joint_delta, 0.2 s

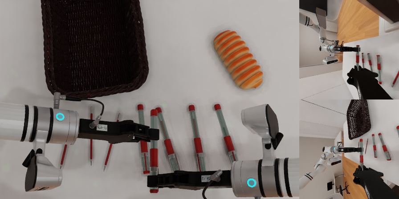R joints 4 106 -106 -86 95 72 -2, 213 -2 138, -1 91 -42, 0 -42 -91, 13. L joints -28 -93 -55 -66 54 -59 192, 294 9 137, 1 -91 -42, -2 42 -91, 12. Camera 150 -2 848, 28 2 -96, 2 -100 -1

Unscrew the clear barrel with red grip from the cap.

R527470467379396470669487 L453569557374577594334488
